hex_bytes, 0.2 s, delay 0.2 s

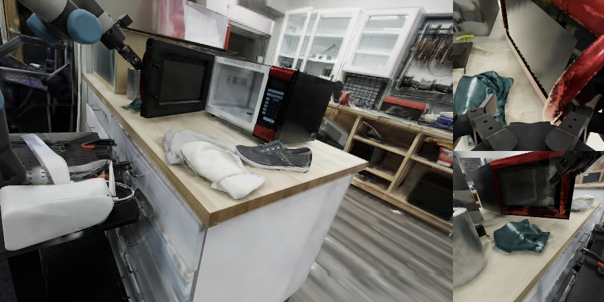R -306 83 868, 61 67 43, 58 -1 -82, 85. Camera 267, 7 37 93, 98 -19 0

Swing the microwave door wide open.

7EF76A7EB7A980A83F005
